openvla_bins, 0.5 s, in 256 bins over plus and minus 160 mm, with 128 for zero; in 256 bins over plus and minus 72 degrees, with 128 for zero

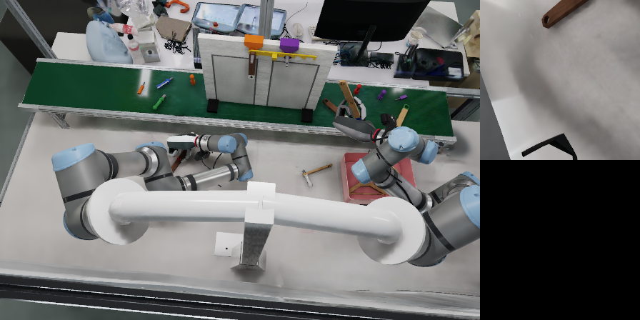R 429 -232 1342, 24 -77 59, -87 11 49, 25, tips -36 109 199, -34 150 200, -24 122 123, -46 121 109, -64 115 91. L -309 -12 1727, -10 53 84, -85 -49 20, 40, tips 40 103 198, 36 157 200, 26 121 119, 47 120 105, 66 113 87. Camera 1623, 0 -40 -92

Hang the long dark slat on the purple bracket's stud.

128 128 128 128 128 128 0 128 128 128 128 128 128 128 128 128 128 128 128 128 128 128 128 129 130 128 129 128 87 128 128 128 128 127 127 128 128 128 128 128 128 128 128 128
